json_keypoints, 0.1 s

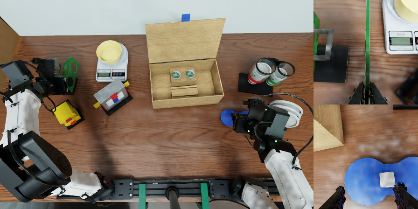R 279 -277 84, 65 8 -76, -3 -99 -12, 44. L 406 424 154, 65 -9 -76, -5 -100 7, 3. Camera 64 34 799, 35 3 -94, 1 -100 -3
{"right": {"points": [201.3, -286.3, 175.7, 279.8, -245.5, 88.5, 277.8, -309.1, 80.5]}, "left": {"points": [328.9, 433.9, 245.1, 405.9, 412.2, 155.0, 407.0, 434.9, 153.3]}}

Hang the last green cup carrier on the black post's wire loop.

{"right": {"points": [198.6, -293.9, 162.6, 271.0, -261.3, 66.9, 271.3, -326.2, 67.0]}, "left": {"points": [328.1, 452.8, 245.9, 403.6, 437.3, 153.4, 405.3, 457.2, 153.5]}}
